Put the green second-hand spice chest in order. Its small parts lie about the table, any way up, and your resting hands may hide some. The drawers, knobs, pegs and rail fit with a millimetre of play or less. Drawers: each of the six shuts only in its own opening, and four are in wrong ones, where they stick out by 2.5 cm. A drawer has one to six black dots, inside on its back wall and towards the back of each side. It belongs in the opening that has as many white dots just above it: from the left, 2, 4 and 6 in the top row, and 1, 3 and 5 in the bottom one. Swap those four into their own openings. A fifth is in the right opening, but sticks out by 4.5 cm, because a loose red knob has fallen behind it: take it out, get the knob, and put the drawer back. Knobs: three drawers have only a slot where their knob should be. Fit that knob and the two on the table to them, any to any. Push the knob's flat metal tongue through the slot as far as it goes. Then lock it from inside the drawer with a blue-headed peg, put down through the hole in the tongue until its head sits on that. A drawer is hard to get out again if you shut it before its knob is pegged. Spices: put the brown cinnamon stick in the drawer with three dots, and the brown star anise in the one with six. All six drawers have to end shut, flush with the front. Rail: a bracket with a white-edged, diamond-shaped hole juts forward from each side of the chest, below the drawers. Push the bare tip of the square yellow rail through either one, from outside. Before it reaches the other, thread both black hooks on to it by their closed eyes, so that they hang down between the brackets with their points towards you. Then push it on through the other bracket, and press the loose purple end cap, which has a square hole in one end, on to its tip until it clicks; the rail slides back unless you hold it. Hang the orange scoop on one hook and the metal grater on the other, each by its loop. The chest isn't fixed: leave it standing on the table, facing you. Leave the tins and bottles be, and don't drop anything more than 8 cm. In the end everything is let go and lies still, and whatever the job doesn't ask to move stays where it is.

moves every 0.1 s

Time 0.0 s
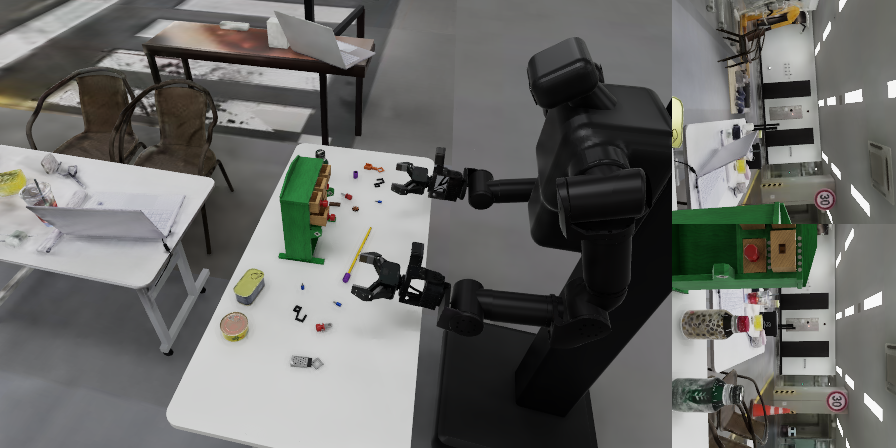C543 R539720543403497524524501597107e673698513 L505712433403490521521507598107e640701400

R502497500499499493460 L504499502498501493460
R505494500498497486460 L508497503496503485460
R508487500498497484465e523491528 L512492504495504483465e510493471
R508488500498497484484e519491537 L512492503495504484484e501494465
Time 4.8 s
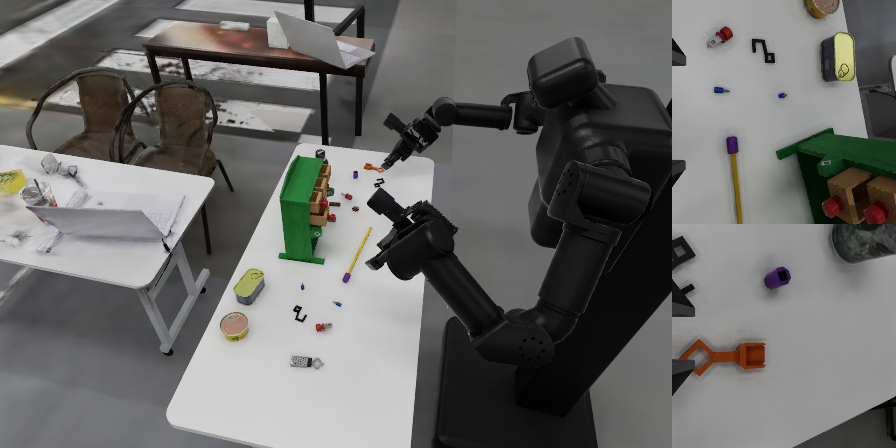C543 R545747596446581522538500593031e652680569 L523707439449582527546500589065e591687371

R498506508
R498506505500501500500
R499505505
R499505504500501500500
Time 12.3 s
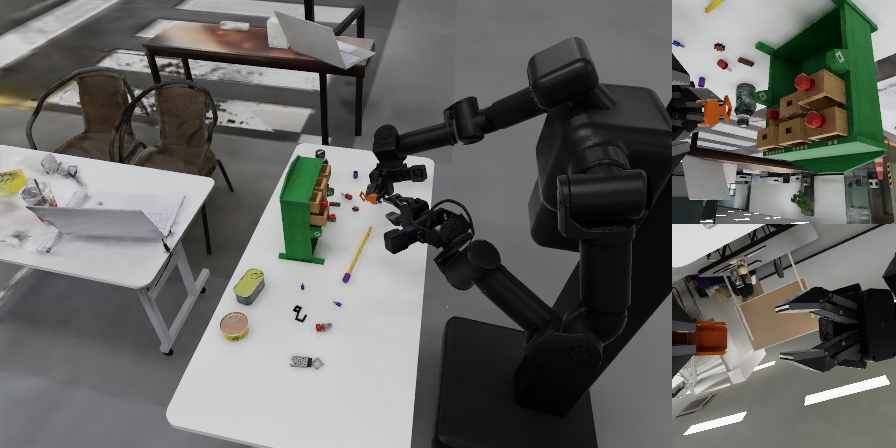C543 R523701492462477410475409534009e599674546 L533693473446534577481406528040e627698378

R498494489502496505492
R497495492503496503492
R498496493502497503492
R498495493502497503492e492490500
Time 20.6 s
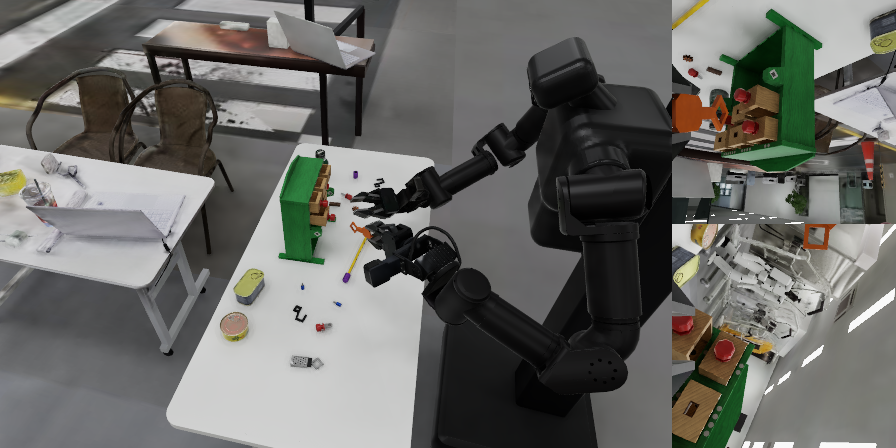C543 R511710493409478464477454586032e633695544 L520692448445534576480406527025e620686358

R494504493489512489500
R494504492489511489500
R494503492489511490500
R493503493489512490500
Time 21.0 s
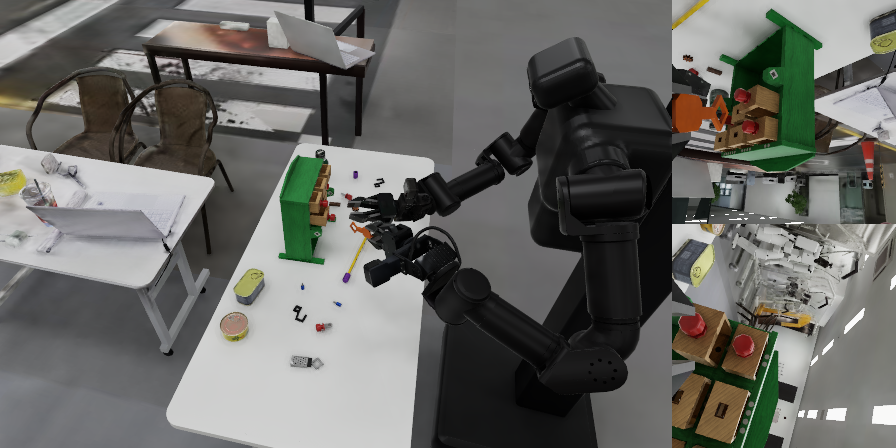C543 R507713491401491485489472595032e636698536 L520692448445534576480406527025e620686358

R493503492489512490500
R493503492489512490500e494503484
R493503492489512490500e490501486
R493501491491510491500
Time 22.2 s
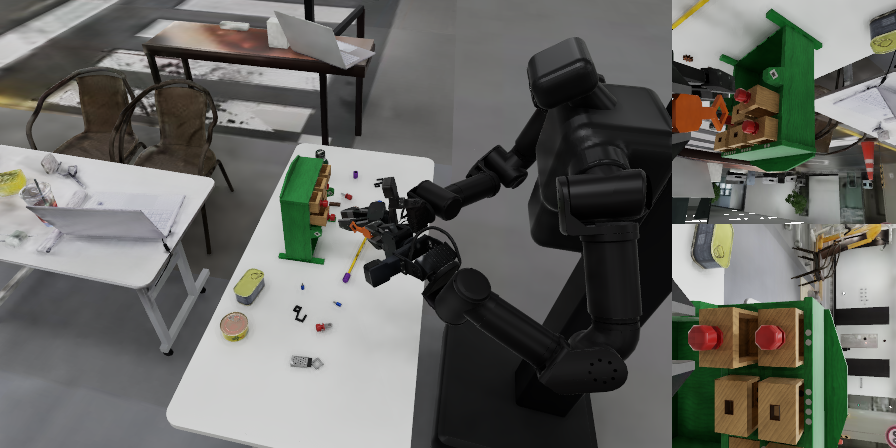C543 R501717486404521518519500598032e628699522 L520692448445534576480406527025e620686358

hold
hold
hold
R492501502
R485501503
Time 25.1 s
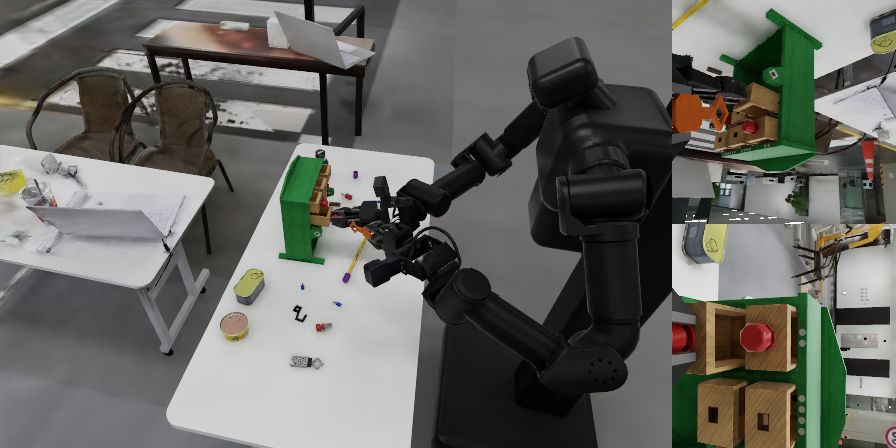C543 R496717487404522518519499598020e617694530 L520692448445534576480406527025e620686358

hold
hold
hold
R501499500500500500490
R502499500
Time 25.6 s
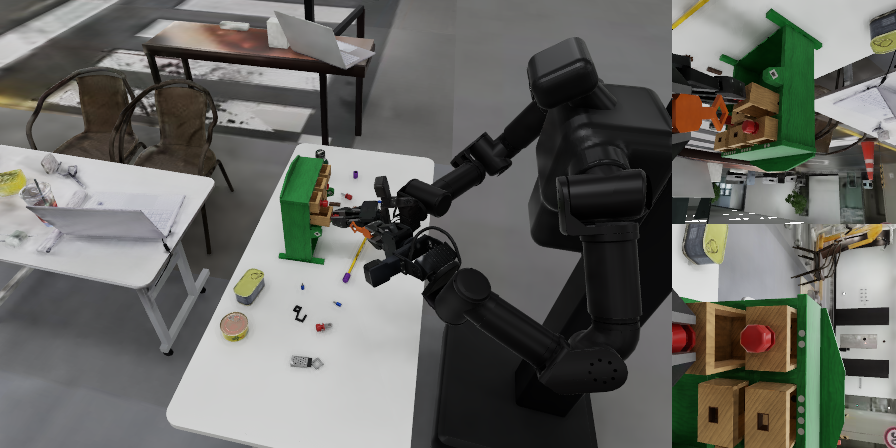C543 R496716487404522518519499598020e617694530 L520692448445534576480406527025e620687359

R509499498 L495508512500493503490
R517499497 L489515524500487505490
R514501497e503499510 L496510525501491503490
R515502497e503498511 L494508524501491504490
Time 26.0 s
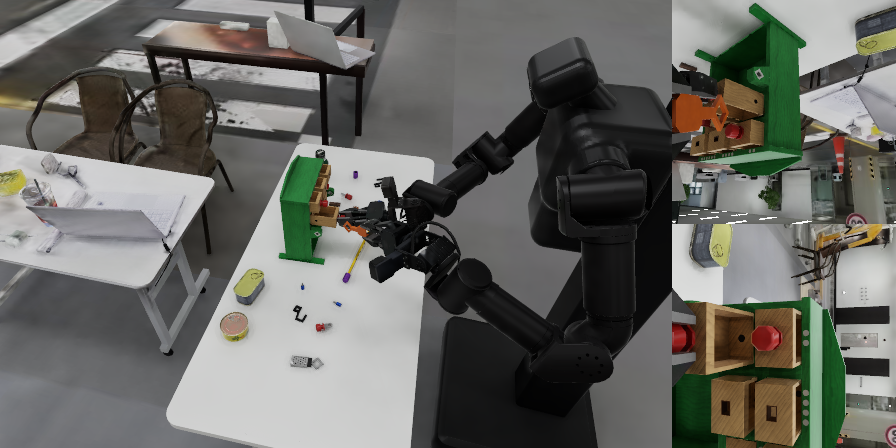C543 R501716486404522519519500598020e619694532 L517697454435532569481405526025e623692367

R516500497 L488513525500487506490
R513500497 L494512524502491503490
R520501504 L495510521502493503490
R529498512 L490510519500490504490
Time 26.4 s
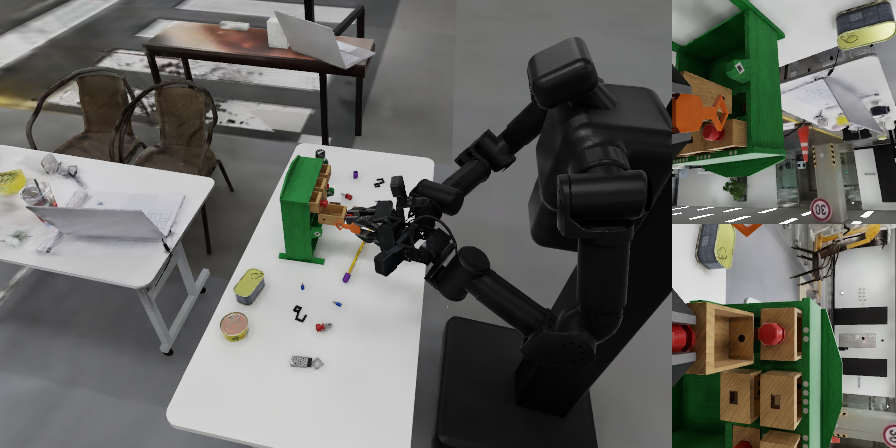C543 R506715486404521519519500598020e622694536 L513701461423527558485404524025e625699380

R534500515 L492513524500490503490
R528500521 L492512524501490504490e495508528
R523498528 L492513523501489504490e491506525
R519497534 L492513525500490505490
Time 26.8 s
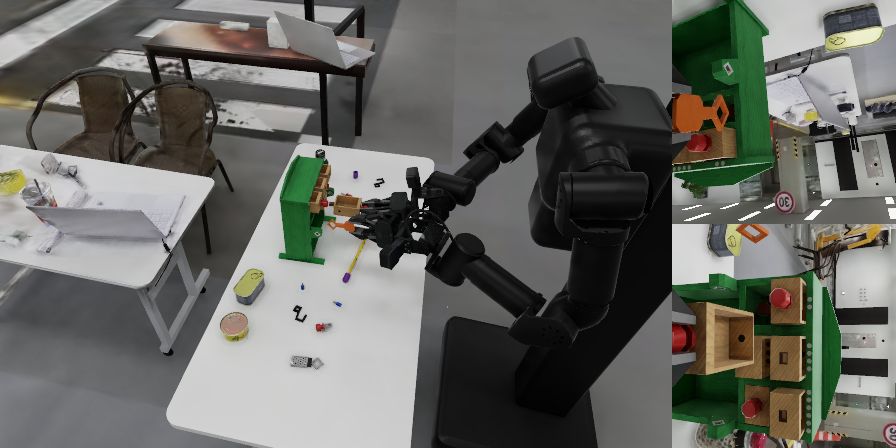C543 R518714496404521518519499598020e631693547 L508707470412521543487403521026e624702393

R512498521 L496507518500495503490
R509498522 L495508516500494502490
R510496528 L491509516500490504490e484502523
R512496538 L492513525501490504490e480501530
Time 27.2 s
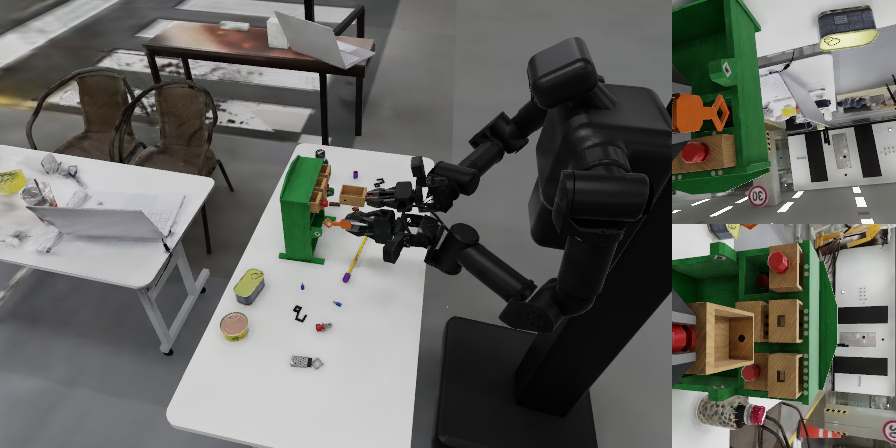C543 R522712506404521518519499598020e637690556 L505711476407517532489402519026e621703404

R508498523 L495506518499495503490
R507498522 L495506518499495503490
R508496528 L491509517500491504490e476497526
R508496536 L492512522500490504490e460493525
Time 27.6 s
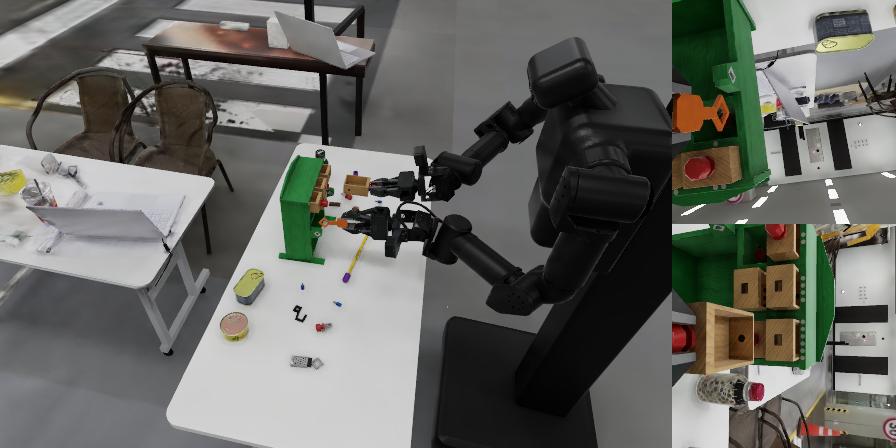C543 R525711517404521518519500598020e642685563 L503715482403513520491402518026e615703413

R506497524 L494503518499495504490
R505498518e512494508 L498498512491500504490
R504498517e511494507 L499498503486501503490
R504499519 L499499500485502503490e476496487
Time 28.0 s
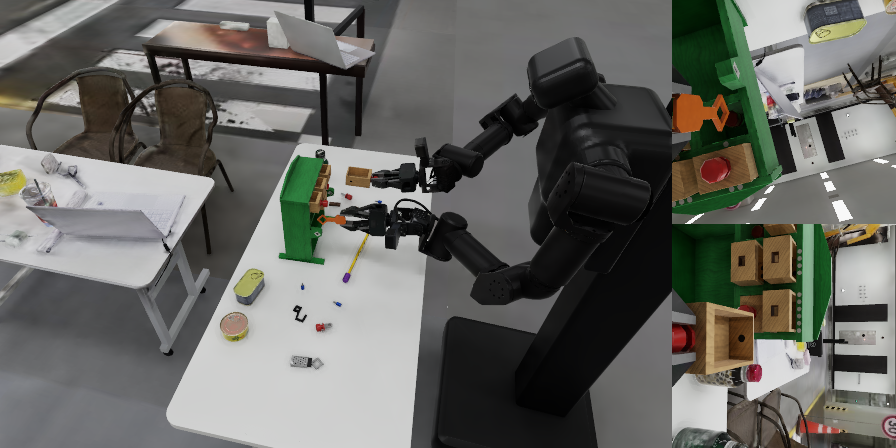C543 R527710525404521518519499598020e646681568 L502716485402511517495405531026e606701416

R503499515 L499498500488502503490e475495487
R502499511 L499497502490502503490
R502499509 L500497503493501502490
R502499508 L500499501494501502490
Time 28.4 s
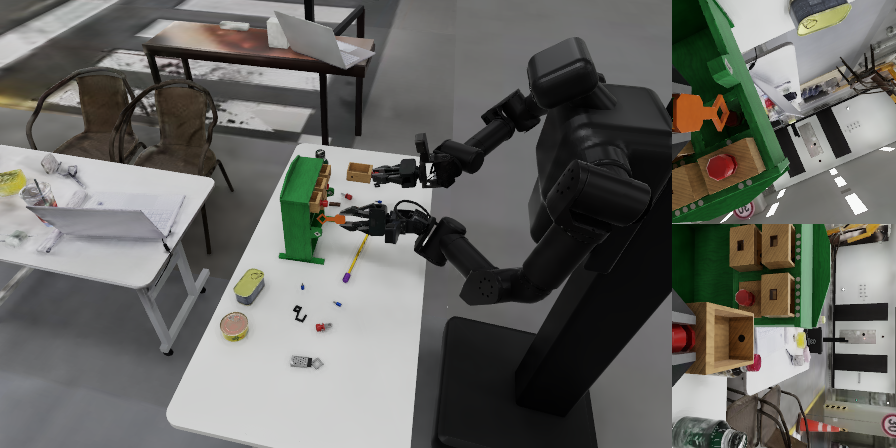C543 R528709529404521519519499598020e648679570 L502716485402511517498410543026e600700412

R501499507 L500499501493501502490e486496495
R501499507 L500500501493501501490e484495494
R501499507 L499497502494501502490
R501500504 L500497501477503505490
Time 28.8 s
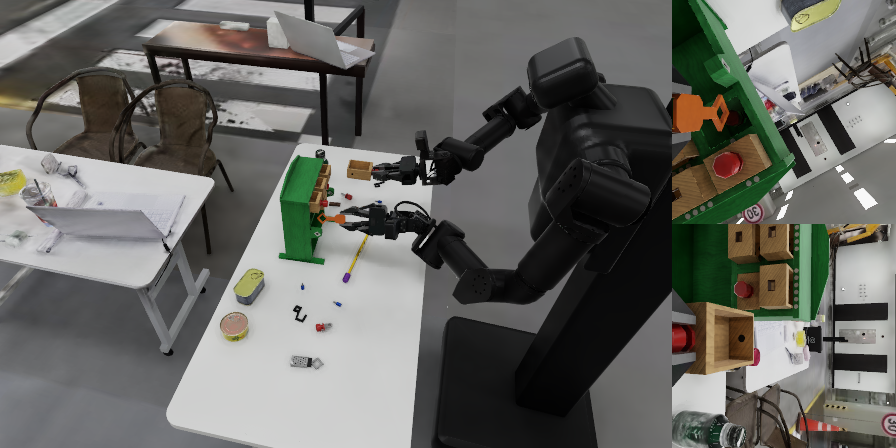C543 R528709532404521519519499598020e649678572 L502716486402511518500416555026e595698409

L500499500460504508490
L497498499454505510490
L498497501454506510490
L498494501454506510490
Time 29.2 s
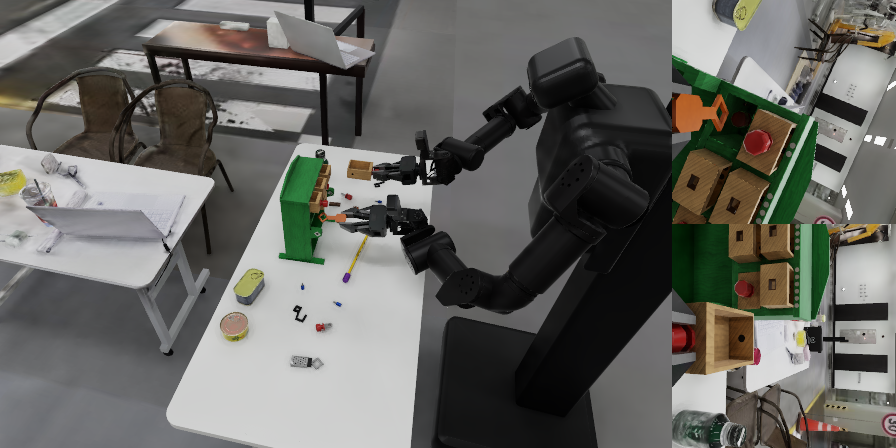C543 R528709532404521519519499598020e649677572 L502717485402512517511460591025e585693401

L498494501454506510490
L499492502474504507490
L499493502493502503490
L501498502
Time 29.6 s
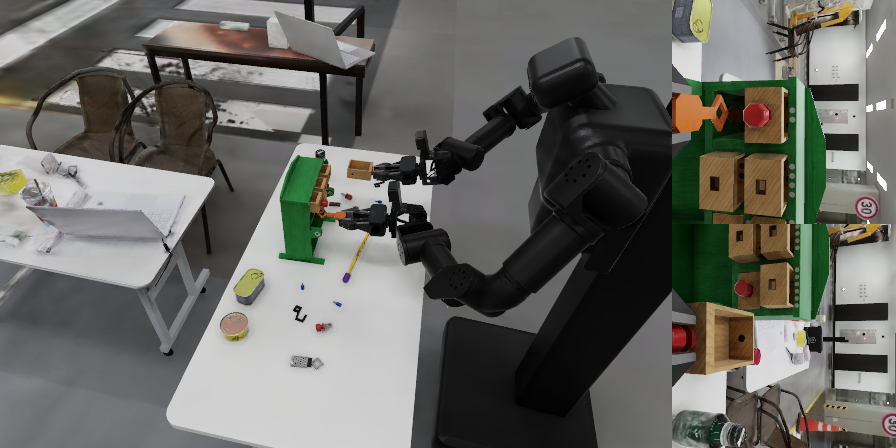C543 R528709532404521518519499598020e649677572 L502716485402510518518500598026e576687396

hold
hold
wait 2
L496499501
L492499502
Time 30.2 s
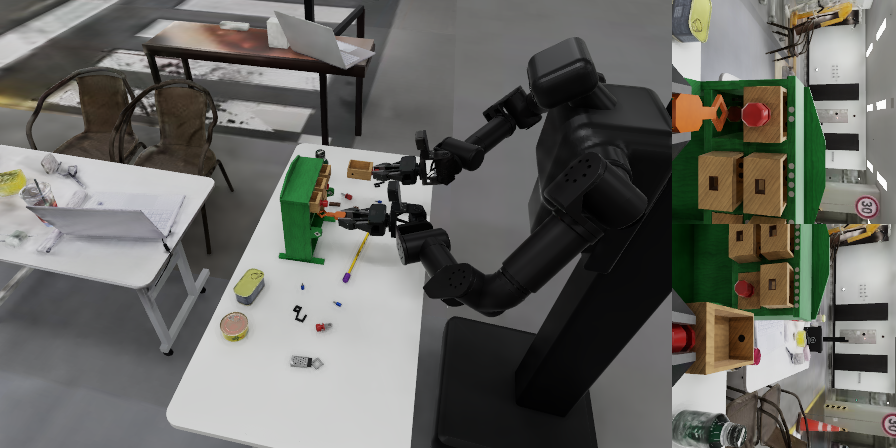C543 R528709532404521518519499598020e649677572 L501716486402511518518500598026e576687396

L489499503
L488498503501501500490
L485498503
L482498502
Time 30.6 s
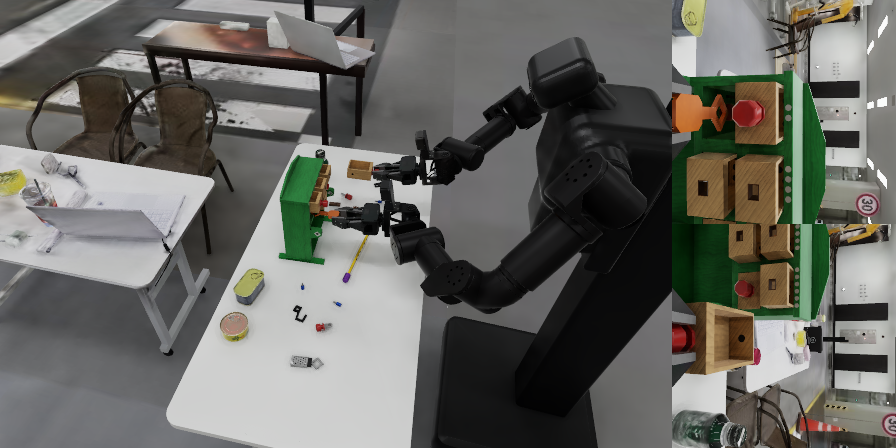C543 R528709532404521518519499598020e649677572 L497716487402511519519500598026e575686398

L480498503
L480498504500499499490
L480498504
L480498504
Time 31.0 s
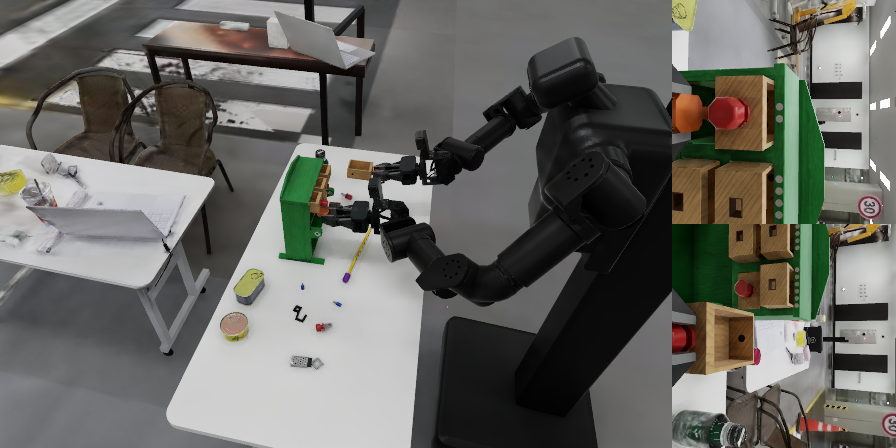C543 R528709532404521518519499598020e649677572 L488715488402512518518500598026e573685402

L487499501
L489499501
L489499503
L489499502
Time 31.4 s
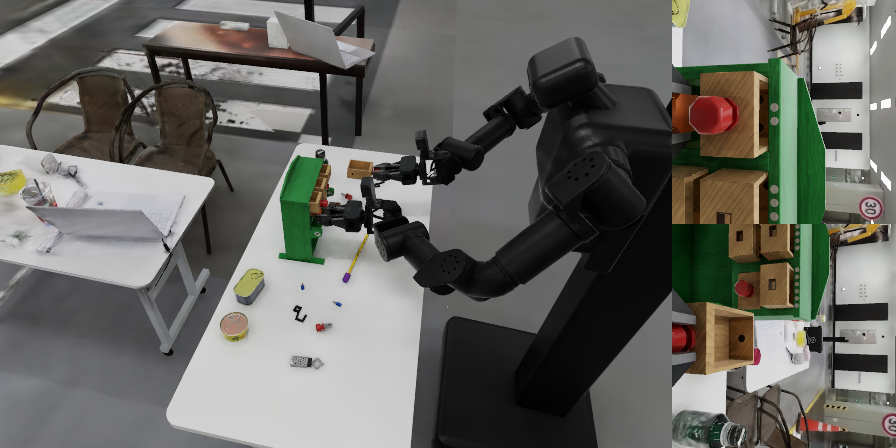C543 R528709532404521518519499598020e649677572 L484715489402512518518500598026e572684404

L492498502
L493499501500500499490
L493498502500500498490
L495497501499500494490
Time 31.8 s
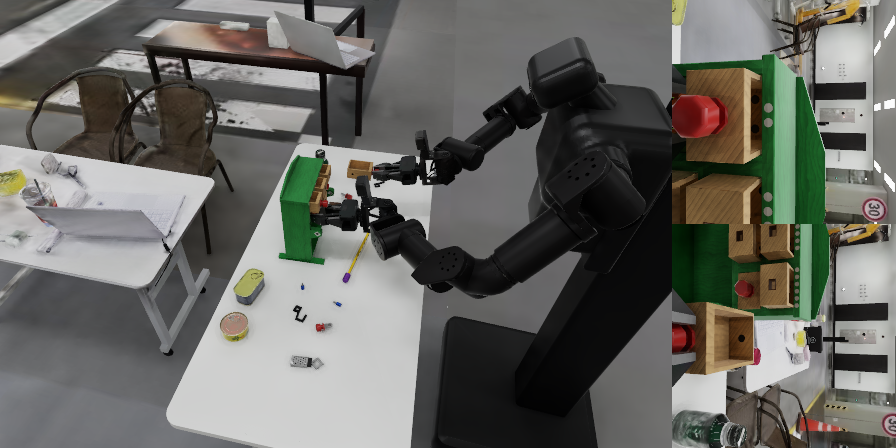C543 R528709532404521518519499598020e649677572 L481715489403515518518500598026e571683405

L498496501498500491490
L499495500498500490490
L499496500499500491490
L499498500500501495490
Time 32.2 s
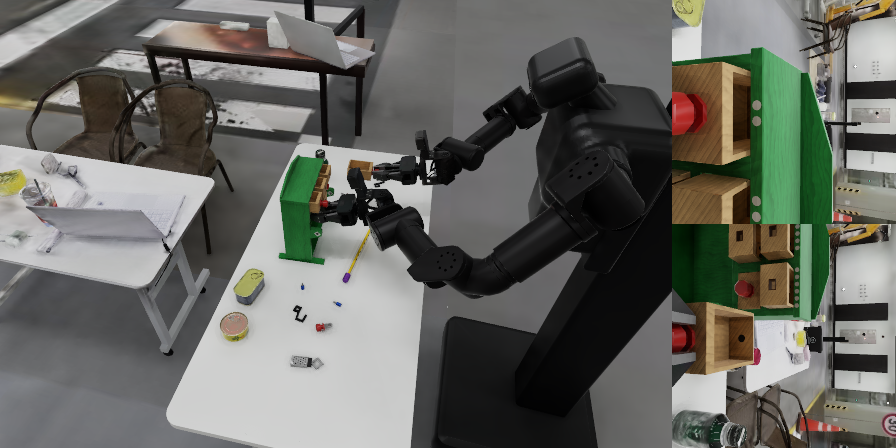C543 R528709532404521518519499598020e649677572 L481714490406528518518499598026e568680403

L499500500
hold
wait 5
L502501499
L504501499
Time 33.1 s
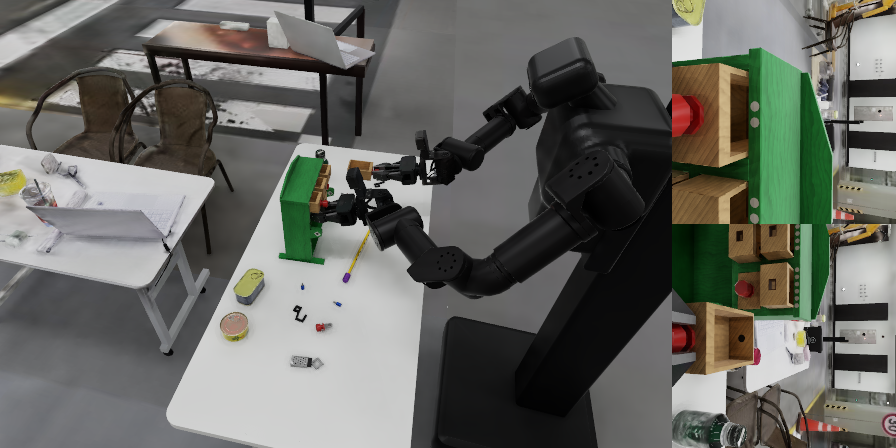C543 R528709532404521518519499598020e649677572 L481714489406528518519499598026e568680402

L506500499
L506500499
L507501499
L508501499
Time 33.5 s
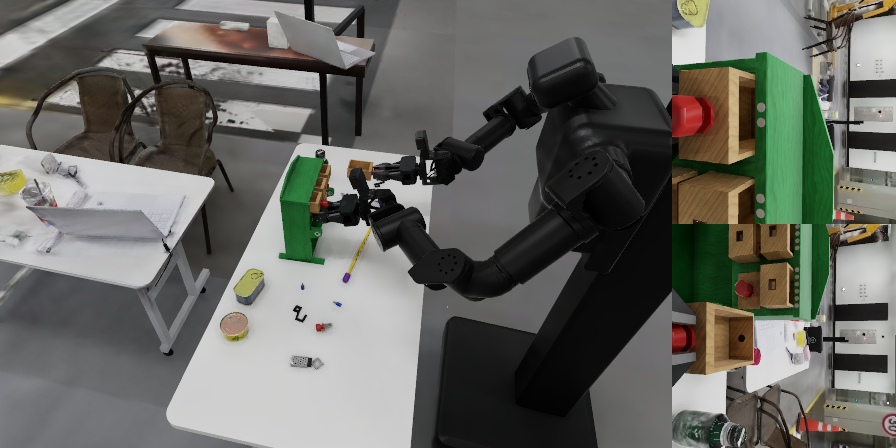C543 R528709532404521518519499598020e649677572 L483714489406528518519499598026e568681401

L509500499
L510500498
L509500498
L509501499
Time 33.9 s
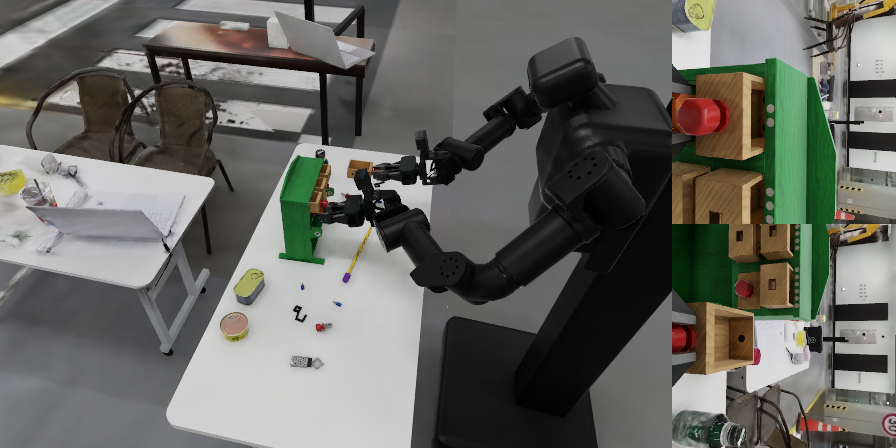C543 R528709532404521518519499598020e649677572 L487714488406528518519499598026e569681399

L509500499
L509500499
L509500499
L509500499
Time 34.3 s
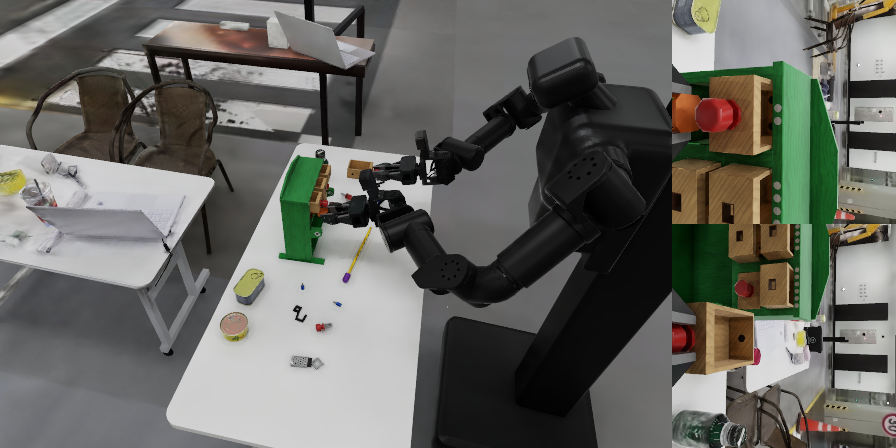C543 R528709532404521518519499598020e649677572 L490714488406528518519499598026e570682398

L508500499
L506501499
L502499500500500503490
L499498500500500505490
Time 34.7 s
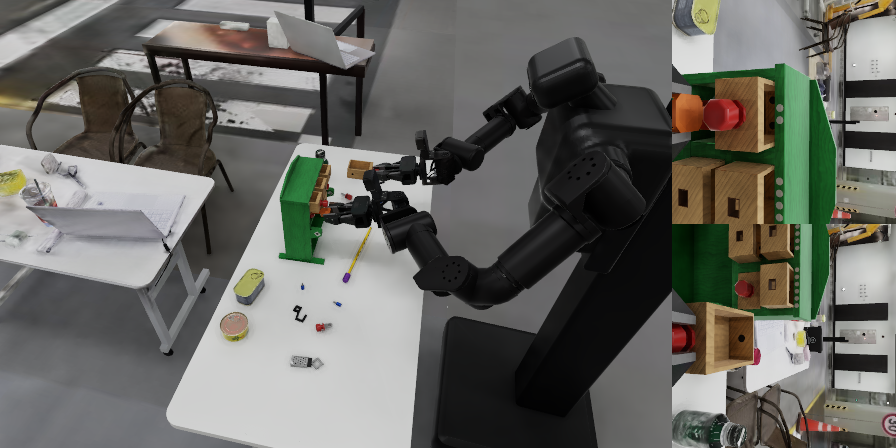C543 R528709532404521518519499598020e649677572 L491714487405527518519499598026e570682397

L500499500501500507490
L502499501502500509490
L512503499501500506490
L519504497501500504490
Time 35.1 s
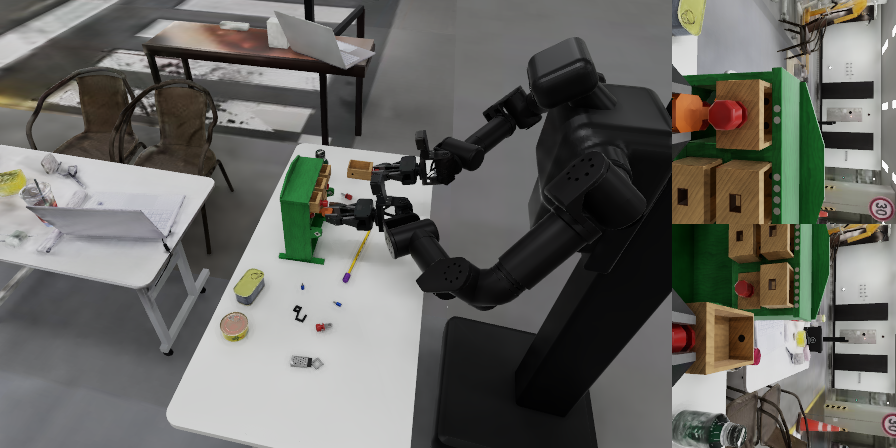C543 R528709532404521518519499598020e649677572 L493714487403516518518500598026e573684398

L523503497501500504490
L523504496500500503490
L515503498
L509506499
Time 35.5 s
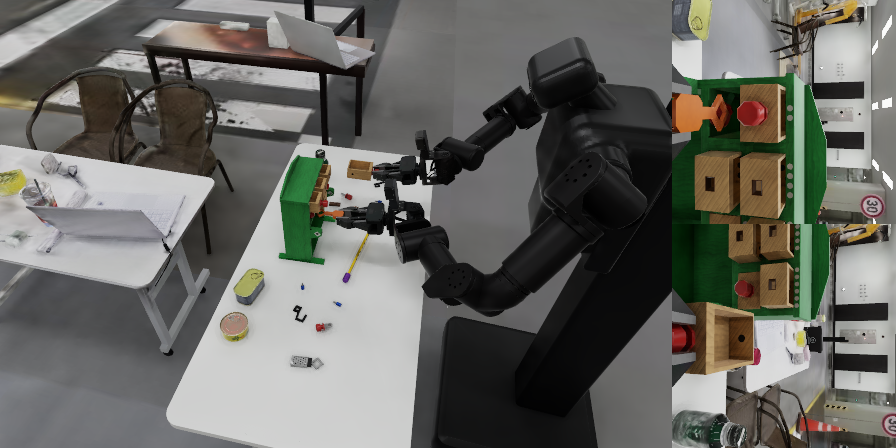C543 R528709532404521518519499598020e649677572 L500715486402512518518500598026e576687396

L507508499
L508511499e510507500
L505506500e508506500
L504505499
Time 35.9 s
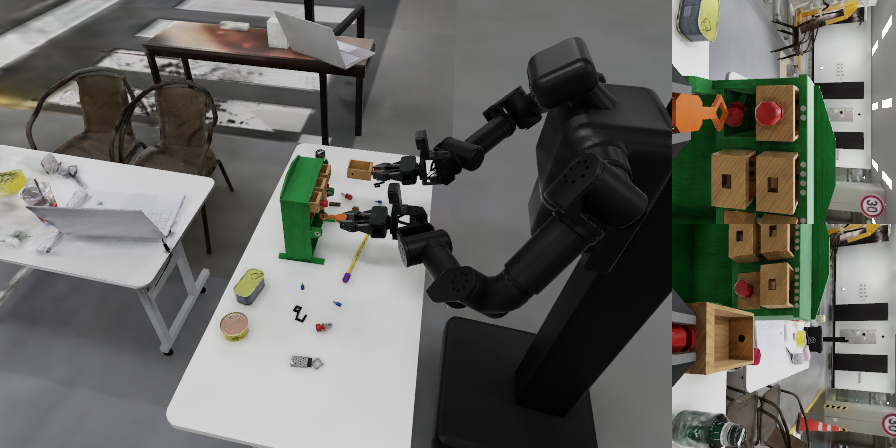C543 R528709532404521518519499598020e649677572 L503718485402512518518500598026e578688396

L504504499
L505506499
L505506500
L505506500
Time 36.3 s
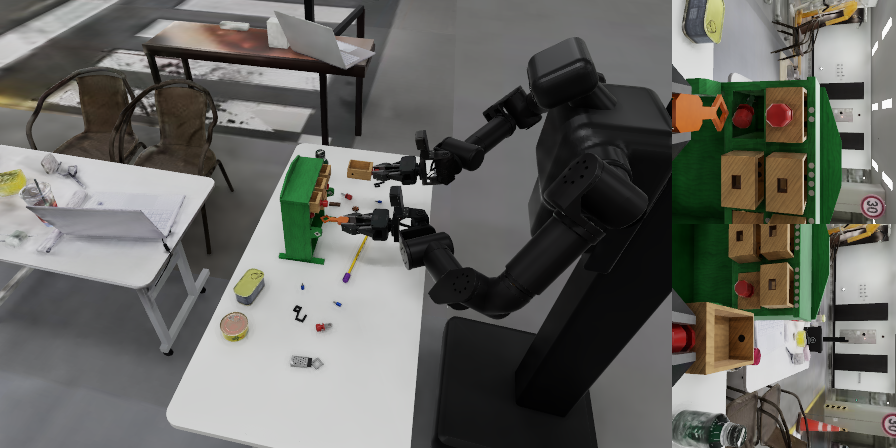C543 R528709532404521518519499598020e649677572 L504720485402512518518500598026e579689396

L504504500
L502502500
hold
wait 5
L509490509501502499490
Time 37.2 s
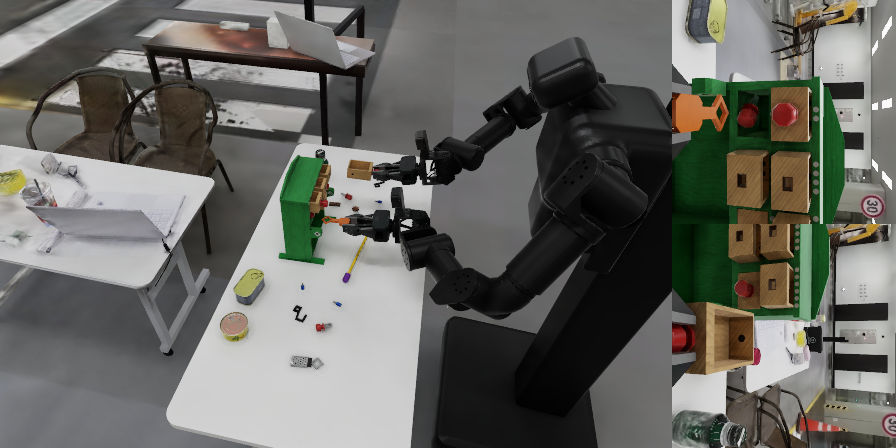C543 R528709532404521518519499598020e649677572 L505721485403513519519500598026e580690396

L518480517501505498490
L513484514522501493490
L503494504543495489490
L501505497551491487490
